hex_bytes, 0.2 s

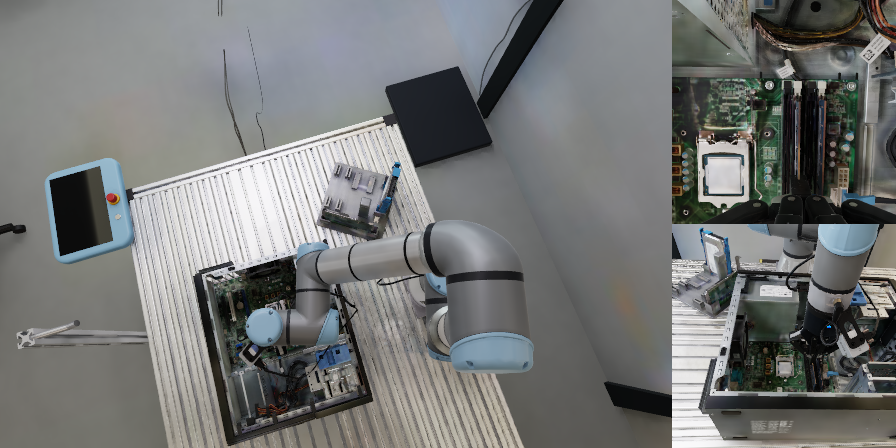R -162 1191 16, -4 100 -1, 29 0 -96, 1. Camera 1254, 0 96 26, 100 0 0

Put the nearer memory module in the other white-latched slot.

807801817800800800FFF
